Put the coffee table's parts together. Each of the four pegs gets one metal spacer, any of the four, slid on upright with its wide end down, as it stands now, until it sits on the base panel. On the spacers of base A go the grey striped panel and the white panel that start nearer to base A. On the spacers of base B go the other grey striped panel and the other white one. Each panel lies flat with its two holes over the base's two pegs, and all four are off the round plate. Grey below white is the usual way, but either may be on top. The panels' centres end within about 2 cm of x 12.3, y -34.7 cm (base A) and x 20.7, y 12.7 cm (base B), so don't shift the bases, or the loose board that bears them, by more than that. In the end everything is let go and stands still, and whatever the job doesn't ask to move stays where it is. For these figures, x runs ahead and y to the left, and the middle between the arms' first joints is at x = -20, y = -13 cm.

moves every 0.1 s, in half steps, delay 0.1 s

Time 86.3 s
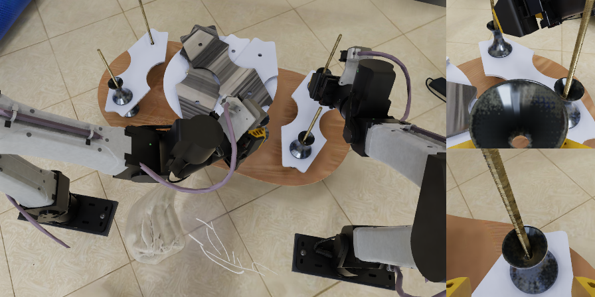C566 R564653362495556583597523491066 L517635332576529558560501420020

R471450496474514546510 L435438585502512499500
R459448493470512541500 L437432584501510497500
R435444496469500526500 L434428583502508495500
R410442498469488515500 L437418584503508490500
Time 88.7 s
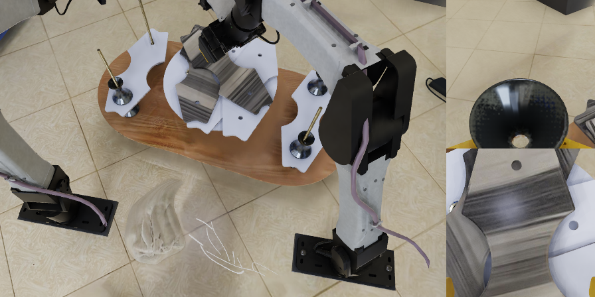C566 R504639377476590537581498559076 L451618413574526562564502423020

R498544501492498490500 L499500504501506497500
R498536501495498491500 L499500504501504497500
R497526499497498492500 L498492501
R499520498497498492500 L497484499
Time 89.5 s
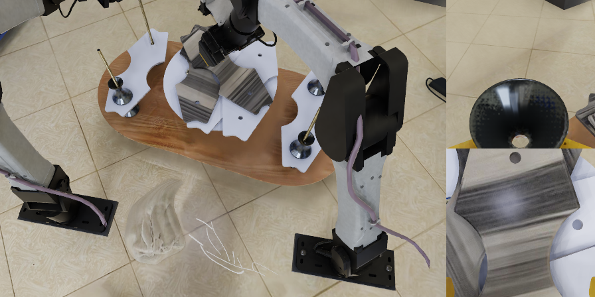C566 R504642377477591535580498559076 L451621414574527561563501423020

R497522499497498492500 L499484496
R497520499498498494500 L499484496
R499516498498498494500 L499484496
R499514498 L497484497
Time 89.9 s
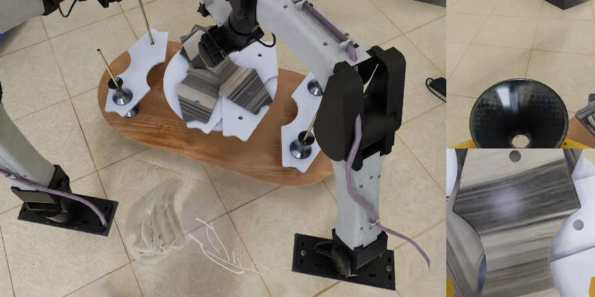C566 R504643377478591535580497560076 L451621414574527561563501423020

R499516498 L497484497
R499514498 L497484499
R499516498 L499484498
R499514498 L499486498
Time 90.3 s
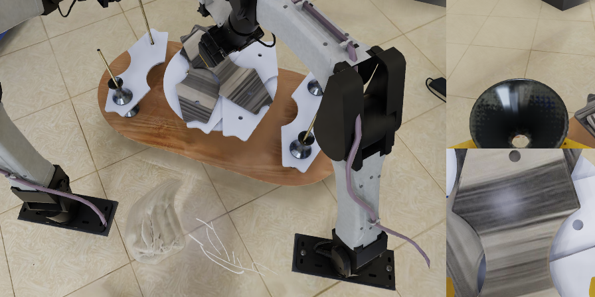C566 R504643377478591535580497560076 L451620414575527561563501422020

R499514498 L499488498
R499514498 L499488498
R499514498 L499488498
R499514498 L499488498
R499514498 L497488499
R499514496 L497490499
R499514498 L499494498
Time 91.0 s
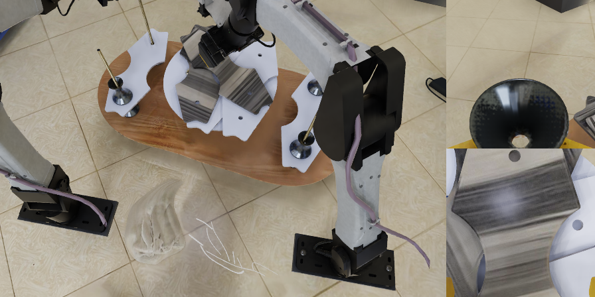C566 R504643377478591535580496560076 L451619414575526560562501422020

R499510498 L499494498
R499508498 L499496498
R499508498 L499496498
R499508498 L499496498
R500508500 L499496498
R499508498 L499496498
R499508498 L497502499
R499506498 L498508501
R500506500 L498514501498500501500
R500506500 L499520503
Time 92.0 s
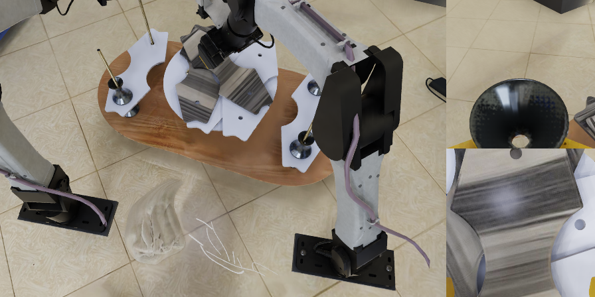C566 R503644377479591534580496560076 L451619414576525560562502422020

R500506500 L499526503494500500500
R501506497 L499530504494500500500
R501506497 L499530504494500500500
R501506497 L499528504494500500500
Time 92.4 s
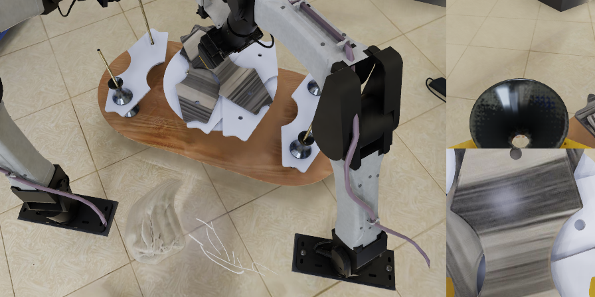C566 R503644377479591534580496560076 L451622415576527560562500422020

R501506497 L499522503
R501506497 L498516501
R501506497 L500512500
R499506498 L500510500
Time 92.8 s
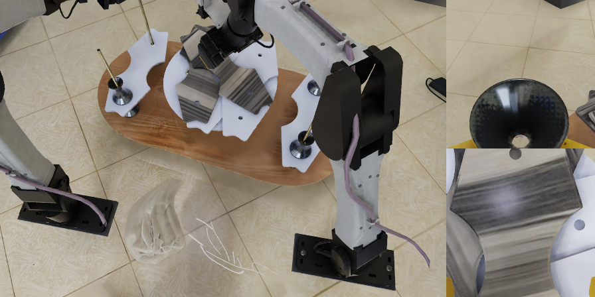C566 R504644377479591534580496560076 L451623415576528559562499422020

R499506498 L500510500
R499506498 L500510500
R500504500 L500510500
L500510500
L500510500
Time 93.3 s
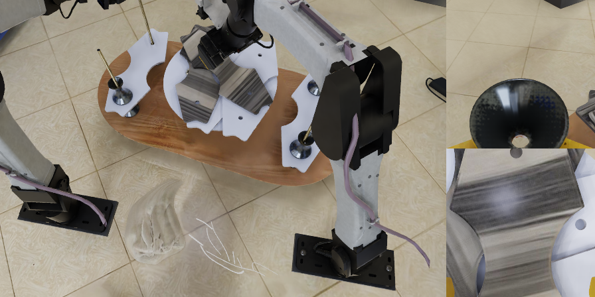C566 R503644377479592534580496560076 L451624415576528559562499422020

L499508498
L499506498
L499504498
L499506498
L499506498
L499506498
L499506498
L499506498
L499506498
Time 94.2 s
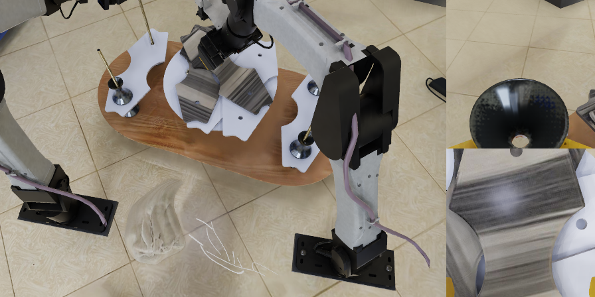C566 R503644377479592534580496560076 L451624416576528559562499422020

L501506497
L501506497
L501506497
L501506497
L501506497
L501506497
L501506497
R500518500496500499500 L501524496
R500538500492500496500 L502542493503500501500
R499550498490500495500 L502564493
R501550497490500495500 L501578496
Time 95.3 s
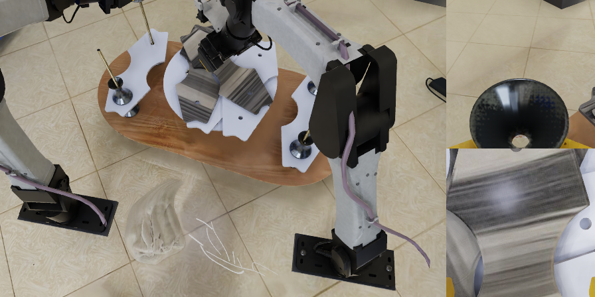C566 R503649377481593531580496560076 L450628415576526560562501422020

R501542497490500497500 L502586499
R501538497492500496500 L502588499
R501536497493500498500 L502586499
R501532497493500498500 L501586497
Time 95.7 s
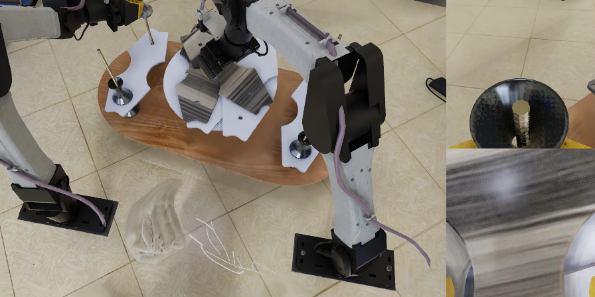C566 R504655377483595527580497561076 L450642415576526560562501421020

R501522497 L501580497
R501514497 L501572497
R502508499 L501562497
R504504499 L502552499
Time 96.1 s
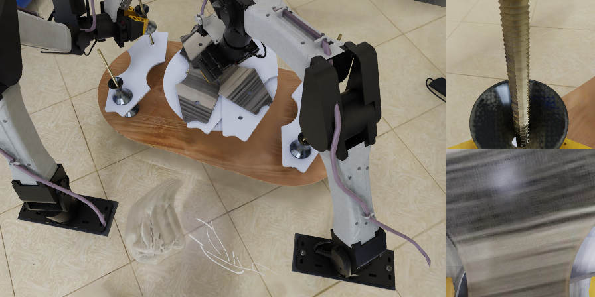C566 R504657377484595525580497561076 L450654415576526560562500421020

R502504499 L502534499
R502504499 L502530499
R502504499 L502524499
R502504499 L502524499
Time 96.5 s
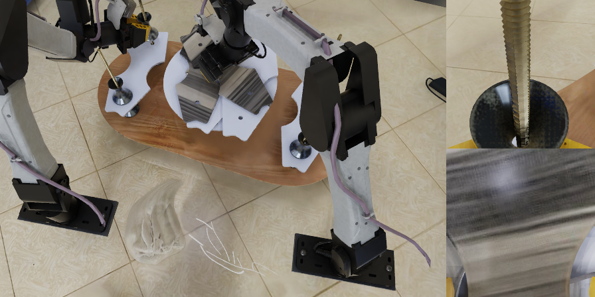C566 R504657377484595525580497561076 L450659415576526560562500421020

R502504499 L501526497
R502504499 L502522499
R502504499 L502522499
R501504497 L502524499
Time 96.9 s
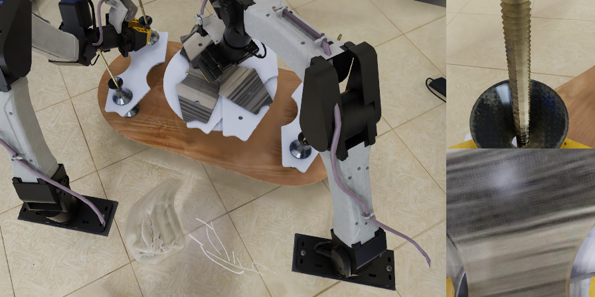C566 R504657377484595525580497561076 L450662415576526560562500421020

R501504497 L502524499
R501504497 L501520497
R501504497 L501514497
R501504497 L502508499
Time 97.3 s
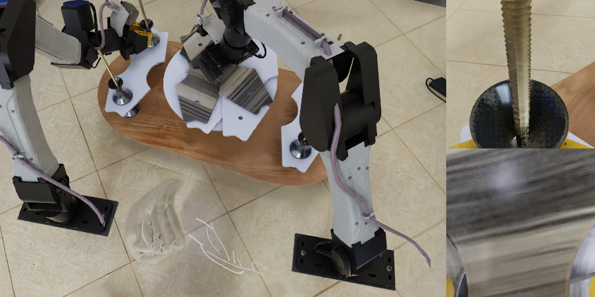C566 R504657377484595525580497561076 L450664415576527560562500421020

R501504496 L502506499
R501504496 L502506499
R501504496 L502506499
R501504497 L502506499
R501504497 L502506499
R501504497 L502506499
R501504496 L502504499
R501504496
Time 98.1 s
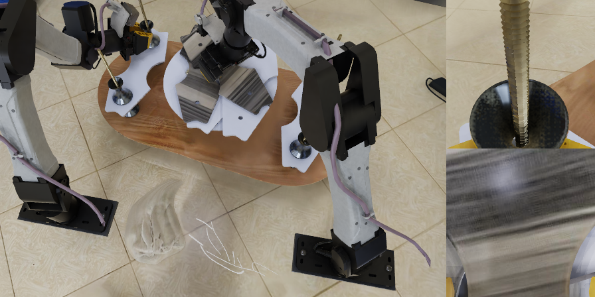C566 R504657377484595525580497561076 L450664415576527559562500421020

R501504496
R501504496
R501504496
R501504496
R501504497
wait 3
R499500498500500500491 L500502500498498501537
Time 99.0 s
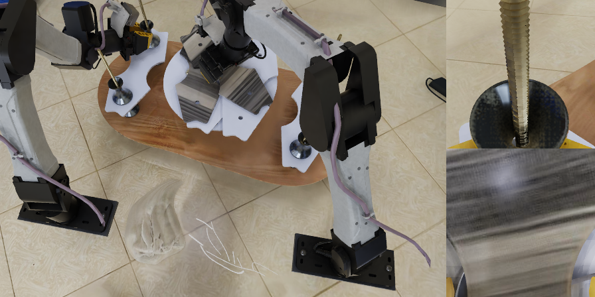C566 R504658376484595525579498561076 L450665415576527559562500421020

R499500498500500500491 L500500500498498501537
R499500498500500500482 L500498500500500500518
R500498500500500500482 L502496499
R500498500500500500482 L504496499
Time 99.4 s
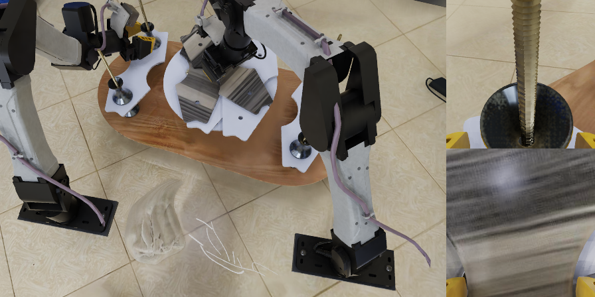C566 R504658376484596525579498561061 L450665415574528561563500423056

R500498500500500500491 L504496499
R500498500500500500491 L504494499
R502498499500500500491 L504494499
L504494499
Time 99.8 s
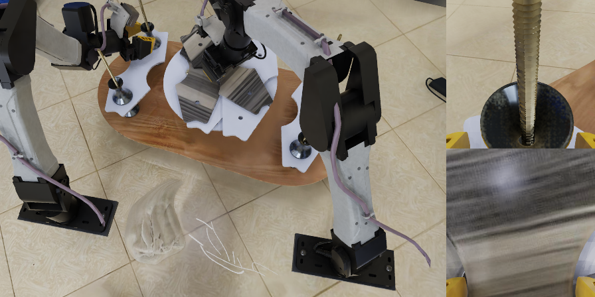C566 R504658376484596525579498561061 L450666415574528561563500423056

L504494499
L504494499
L504494499
L504494499
L504494499
L504494499
L504494499
L503494501
L503494501
L503494501
L503494501
L503494501
L503494501
L503494501
L503494501
L501494502
L501494502
L501496502
R500476500 L480484486
R500454500 L458472471
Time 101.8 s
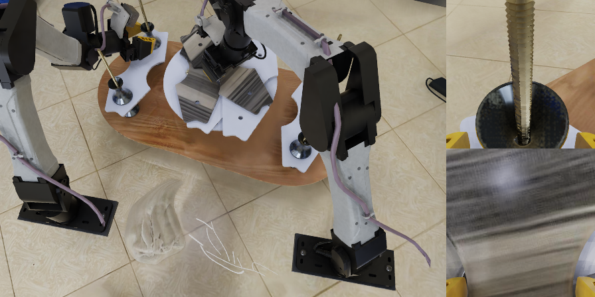C566 R504658376484596524579498561061 L450666414575528560563499422056

R508424497502508499490 L457434469500500500500
R510402505507516502490 L457392481
R530384500510534503490 L476388492495490498500
R548372491511548502490 L489408498481484494500
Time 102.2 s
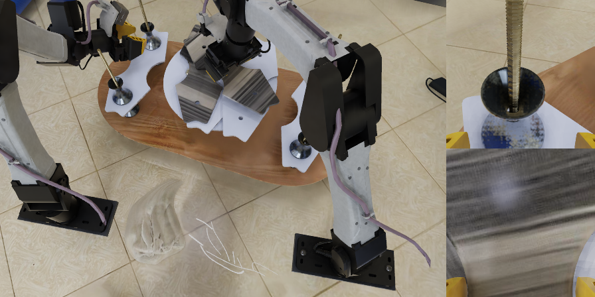C566 R507650370488598516582500558061 L445657408575533558563492423056

R567362480515562501490 L491434505468476494500
R578348480520570503490 L492444513464468496500
R589352476522574503490 L496446512465464498500
R594364472522574503490 L502446510468462499500
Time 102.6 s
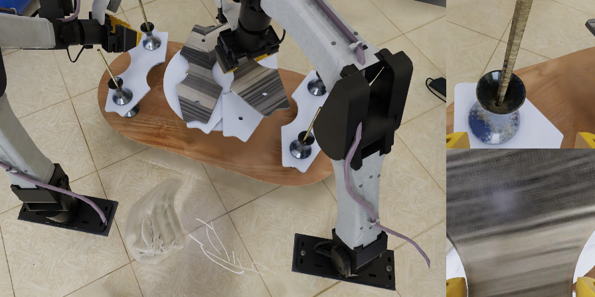C566 R517634361496599517594498533061 L445652406569546556571472435056

R602382470522568503490 L504446505467460501520
R608394463520564501490 L504448501466458506520
R617420458516554498490 L517444494468456512509
R619444459514548497490 L524440491470456517500
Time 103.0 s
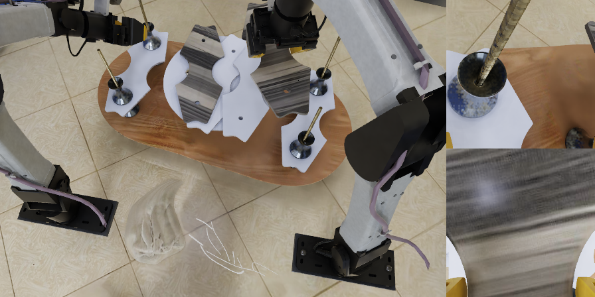C566 R530620353500597523600498507061 L447650402561560552579461453076

R613466466514542497490 L548436485477460523500
R604476471514540497490 L562434482483464530500
R590486485521540499490 L572438476490468531500
R581494494526542501490 L574442475494470532500
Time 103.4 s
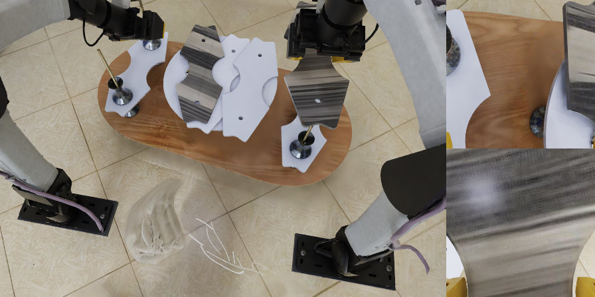C566 R548616345505596527599500484061 L461644393544579543590466471076

R565506502523540500490 L568452476500466530500
R551514507519538500490 L568464477501464527500
R533518514509528497490 L558484479502462525500
R523520515502520495490 L551492482504464522500
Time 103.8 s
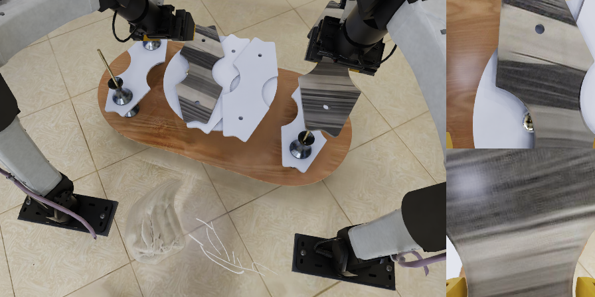C566 R554621345508594533595503469061 L476638383529586542595478479076

R517516517500514494490 L540496488505466519500
R514518521498510494490 L538494493508468516500
R514520522495508493490 L530504500510472516500
R514520522495508493490 L526512501508474516500
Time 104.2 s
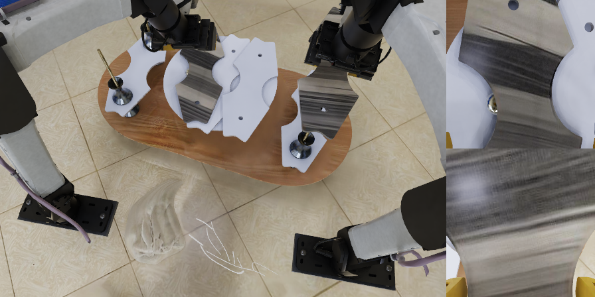C566 R554624346509595530594502467061 L484639377517589543598487488076

R513512519500508494490 L512522510505480515500
R514502516502508495490 L504526518504484511500
R514498514504508494490 L497526520503488509500
R514498514504508494490 L497524520503490509500
